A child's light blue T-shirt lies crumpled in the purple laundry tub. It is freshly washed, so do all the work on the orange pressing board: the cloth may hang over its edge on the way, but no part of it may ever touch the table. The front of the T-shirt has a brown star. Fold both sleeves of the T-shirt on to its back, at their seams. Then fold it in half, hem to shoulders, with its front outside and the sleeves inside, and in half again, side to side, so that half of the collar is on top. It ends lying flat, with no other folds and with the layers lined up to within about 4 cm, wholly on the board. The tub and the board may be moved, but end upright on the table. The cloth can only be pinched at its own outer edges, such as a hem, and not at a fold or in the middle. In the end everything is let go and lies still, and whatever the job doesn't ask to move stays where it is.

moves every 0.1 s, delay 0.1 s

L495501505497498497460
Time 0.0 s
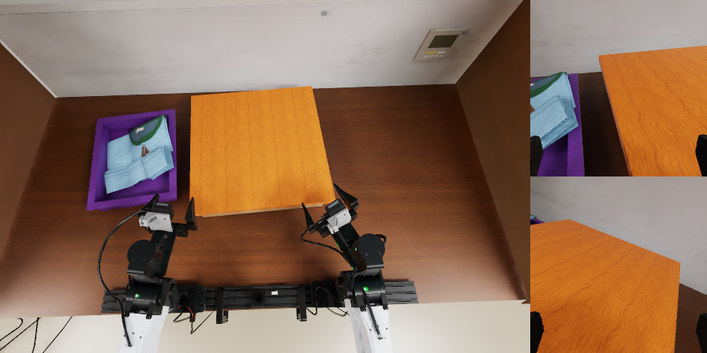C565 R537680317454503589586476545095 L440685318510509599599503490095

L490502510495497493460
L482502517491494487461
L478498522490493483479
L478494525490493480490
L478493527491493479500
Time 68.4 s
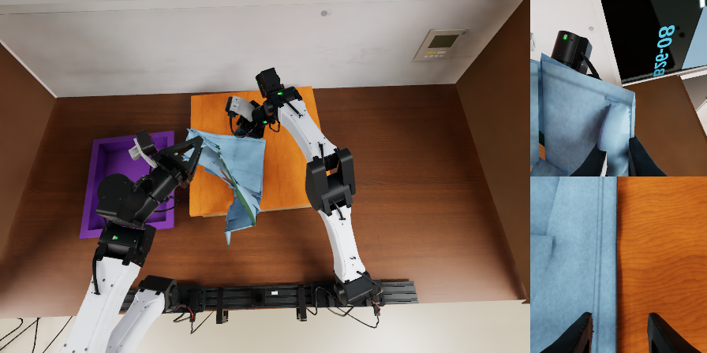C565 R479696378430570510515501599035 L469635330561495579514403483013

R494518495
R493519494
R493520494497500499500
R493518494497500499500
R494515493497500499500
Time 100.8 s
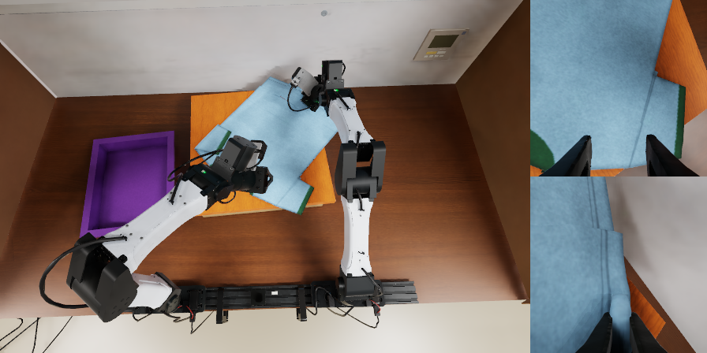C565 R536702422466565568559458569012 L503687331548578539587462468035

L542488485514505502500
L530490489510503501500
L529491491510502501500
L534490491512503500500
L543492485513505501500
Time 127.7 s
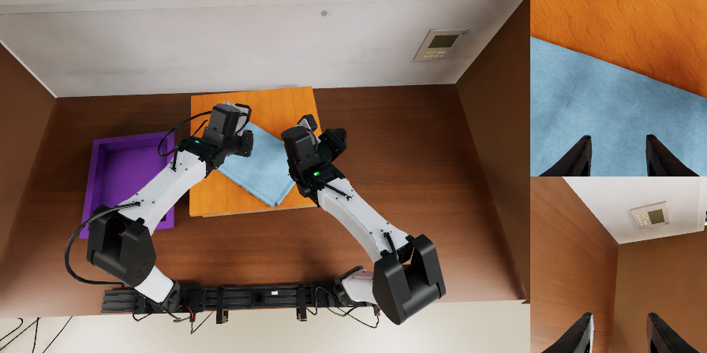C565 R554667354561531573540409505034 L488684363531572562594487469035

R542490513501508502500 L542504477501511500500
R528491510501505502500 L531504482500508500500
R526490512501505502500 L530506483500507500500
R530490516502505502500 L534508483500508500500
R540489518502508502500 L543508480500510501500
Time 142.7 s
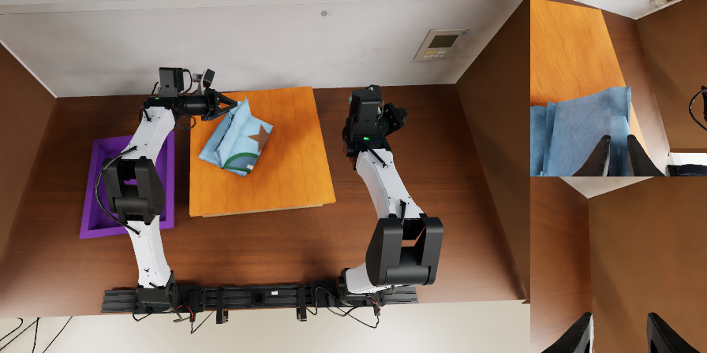C565 R594662366578532553542410491034 L480680388589535528543414472012

L489531500494501497490
L490528498494501497490
L491528497493501498490
L492527497493501498490
L493527497494501498490
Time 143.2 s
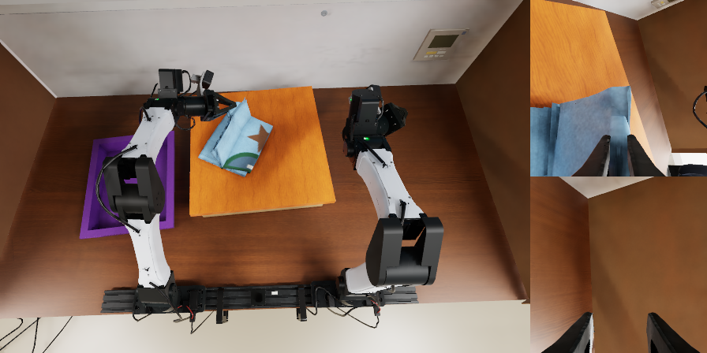C565 R594662366578532553542410491034 L479681389589535528543414471012

L492527497493501498490
L492527496493501498490
L493524497494501498490
L496515497496501498490
L500511497497500500490
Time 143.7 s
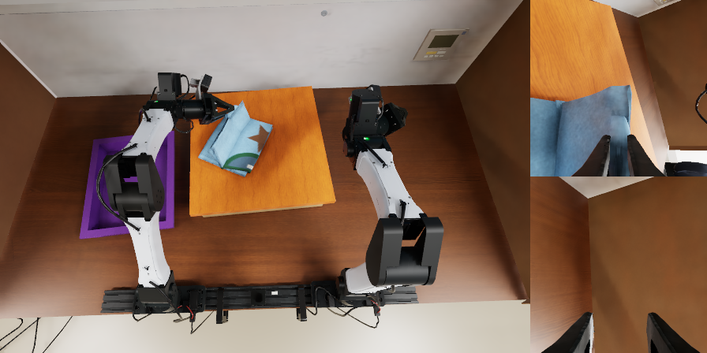C565 R594662366578532553542410491034 L477685389590534526540412474012

L502510498
L501509500
L500507501
L500506502
L500506502
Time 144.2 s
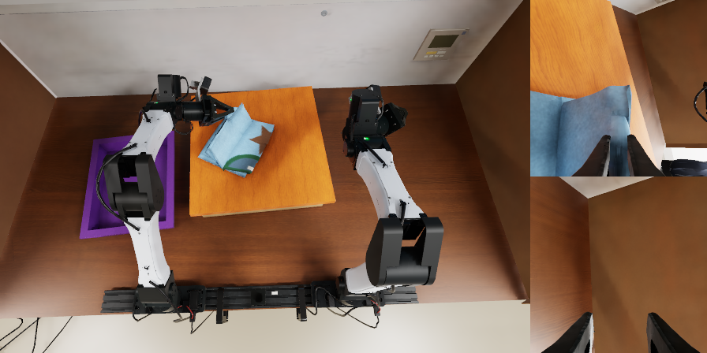C565 R594662366578532553542410491034 L477686388591533525539411475012

L499506502
L499505501
L499504501
L499504501
L501503500
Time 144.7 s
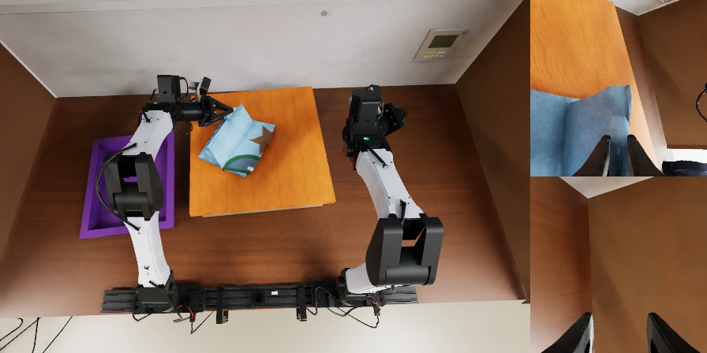C565 R594662366578532553542410491034 L477686388590534526540412476012

L501502500
hold
L502498499
L502498499
L501498499
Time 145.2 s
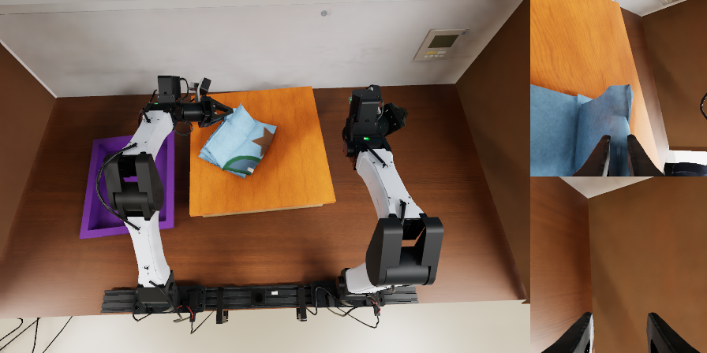C565 R594662366578532553542410491034 L476688388590535527541412476012

L501498499
L501498500
hold
L501498500
L501498500
L497498499500501499525
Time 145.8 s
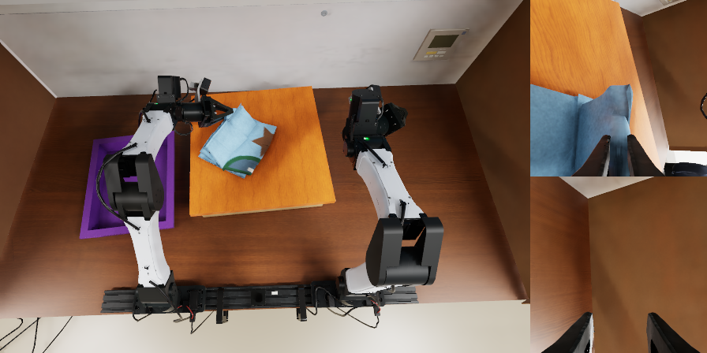C565 R594662366578532553542410491034 L476688388590535527541412476012

L492497498500501499525
L485492497501500499518
L480479497505500499500
L481464497507500499500
L483450497509501498500
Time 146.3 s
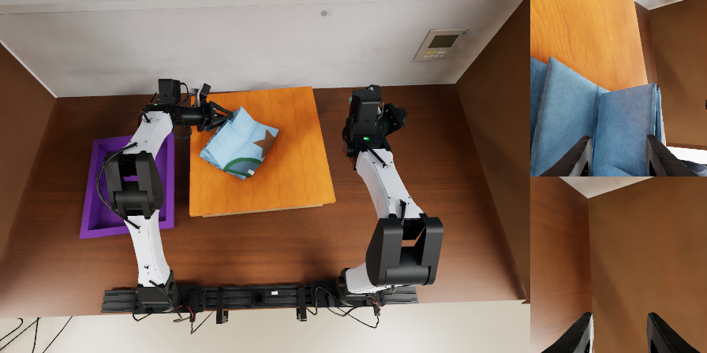C565 R594662366578532553542410491034 L473693385589539523542411486035

L489432499512501498500
L493418500515501498500
L494426501515501497500
L494425500515501497500
L490422496514501497500
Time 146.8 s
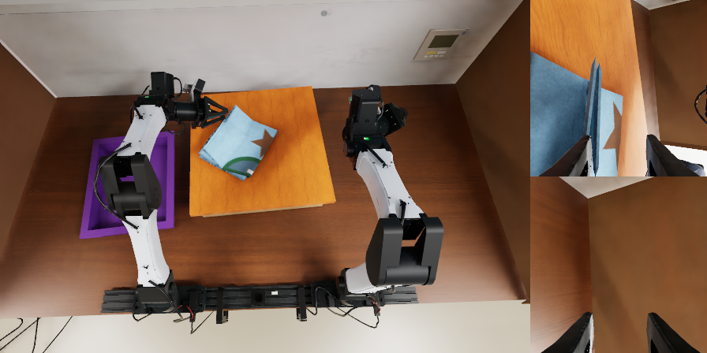C565 R594662366578532553542410491034 L472685385589540523543410488035

L490428496515501497500
L487429495516501497500
L487431492514501497500
L488428493515501497500
L490434494516501497500
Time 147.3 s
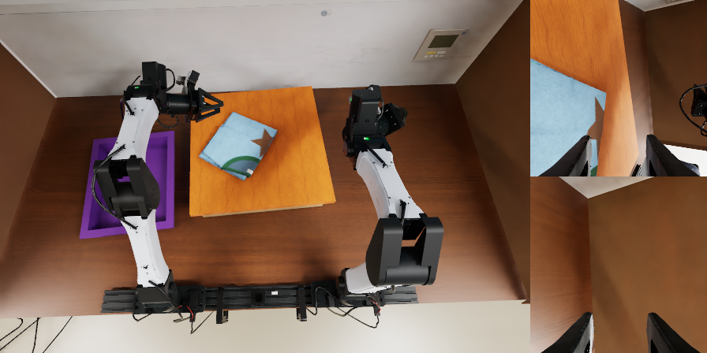C565 R594662366578532553542410491034 L469674385589540523543411488035

L490440493515502497500
L489444492514502497500
L489445494515502497500
L489452494513501496500
L490456494512501496500
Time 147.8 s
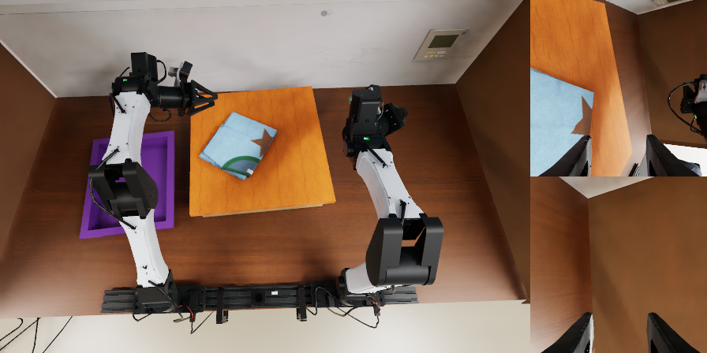C565 R594662366578532553542410491034 L467667384589539524543411485035

L490457493511501496500
L490455492511502497500
L491457494512502497500
L493463497513502497500
L495472498510501496500
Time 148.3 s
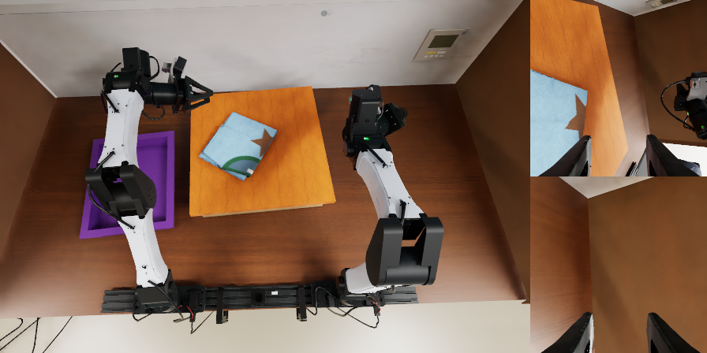C565 R594662366578532553542410491034 L465662383589539525543411483035

L495473498509501496500
L496474496508501496500
L496475495507501496500
L496476495506501497500
L498479495505501498500
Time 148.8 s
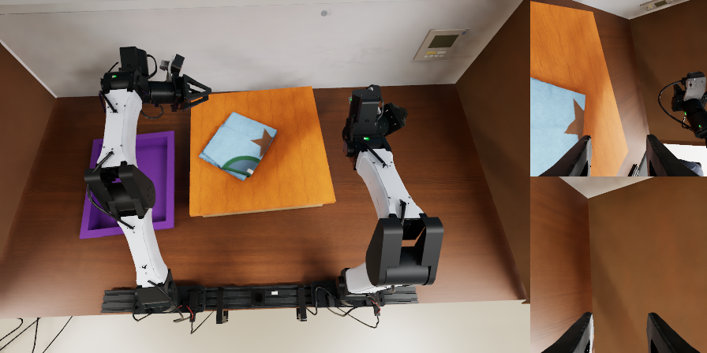C565 R594662366578532553542410491034 L464661383590536526541411480035

L500481495505501499500
L501483496505501500500
L501486497504500501500
L500489498503500501500
L500495499
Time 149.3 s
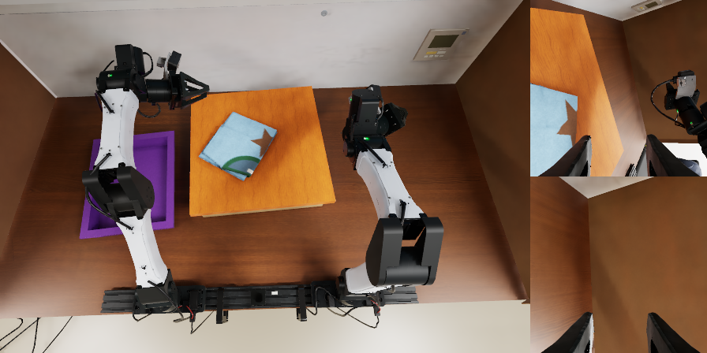C565 R594662366578532553542410491034 L463656382590533527539411477035

hold
L500503501
L500504501
L500503501
L500503501
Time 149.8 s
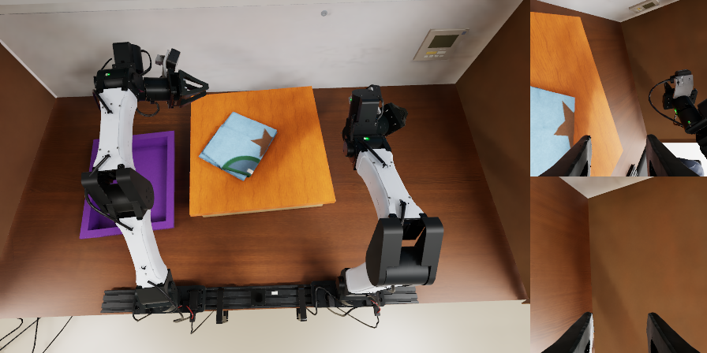C565 R594662366578532553542410491034 L463655382590533527540412476035

L500503501
L500503501
L500503501
L500503501
L500503501
L500503501
L500503501
L500503501
L500503501
L500502501
L500502501
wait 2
L500502501
L500502501
L500502501
L500503501
L500503501
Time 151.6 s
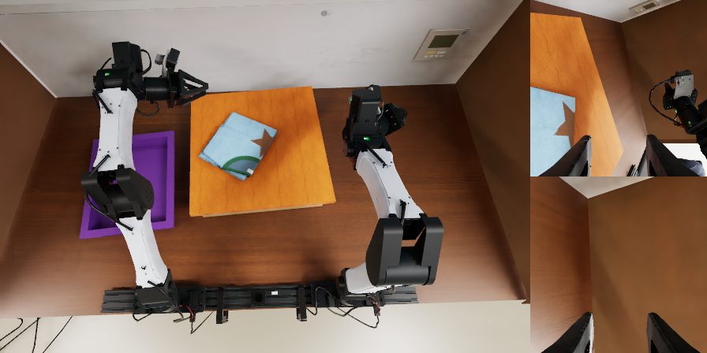C565 R594662366578532553542410491034 L463655382590533527540412476035

done
